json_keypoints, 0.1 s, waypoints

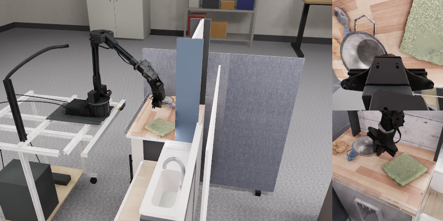R 278 14 72, 7 33 -94, -17 -93 -33, 5. Camera 567 -1086 660, -20 86 -48, 97 23 0
{"arm": {"points": [269.4, -24.9, 184.7, 280.1, 25.9, 75.8, 275.7, 2.4, 67.3]}}

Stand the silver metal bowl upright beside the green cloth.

{"arm": {"points": [338.9, -27.8, 169.7, 334.0, 21.5, 59.9, 335.7, 2.7, 53.2]}}
